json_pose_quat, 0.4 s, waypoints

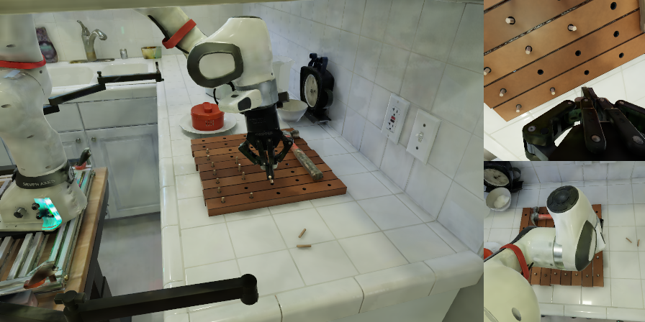R 551 -199 84, 13 -21 -97, 90 -38 20, 4. Camera 344 -796 500, 19 83 -52, 97 -23 0
{"arm": {"position": [0.551, -0.199, 0.084], "rotation": [0.123, 0.830, 0.544, -0.004], "gripper": 0.004}}

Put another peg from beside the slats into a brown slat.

{"arm": {"position": [0.552, -0.155, 0.095], "rotation": [0.210, 0.709, 0.649, -0.179], "gripper": 0.000}}
